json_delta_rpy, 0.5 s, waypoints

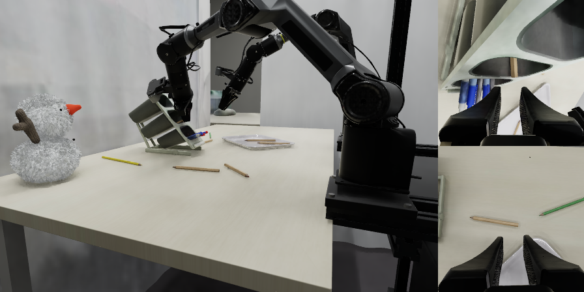R 464 -221 144, 54 9 -84, 13 -99 -2, 24. L 494 11 123, 16 -56 -81, 38 -72 58, 23. Camera 43 771 181, 40 -90 -18, -91 -40 0

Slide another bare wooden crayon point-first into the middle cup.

{"right": {"position": {"x": 9.3, "y": 3.5, "z": -7.1}, "rotation": {"roll": -1.2, "pitch": 0.6, "yaw": 10.7}, "grip": 0.25}, "left": {"position": {"x": -5.8, "y": 44.6, "z": 46.9}, "rotation": {"roll": 4.5, "pitch": -7.5, "yaw": 0.5}}}
